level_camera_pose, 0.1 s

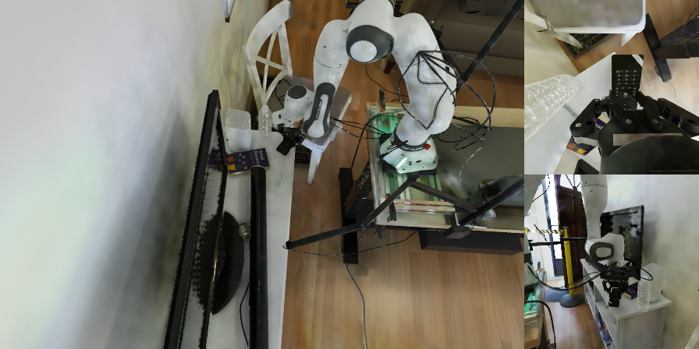R 131 1248 808, 0 100 0, 80 0 -59, 55. Camera 1309, 0 89 45, 100 0 0
R533812452500600500580500441055

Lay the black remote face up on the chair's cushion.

R537810460500600500564500424014
